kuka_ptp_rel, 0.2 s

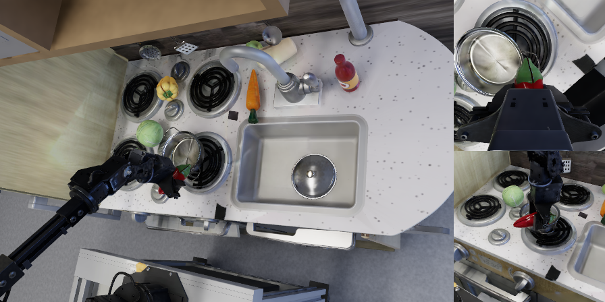R joints -10 0 38 9 49 32, 255 -23 153, 8 7 -99, -72 -69 -11, 30. Camera 180 -492 765, 19 50 -85, 17 -86 -47

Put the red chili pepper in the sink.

PTP_REL {A1 -8.59, A2 7.95, A3 -10.87, A4 -0.56, A5 5.35, A6 -12.46}
GRIP(19.3)
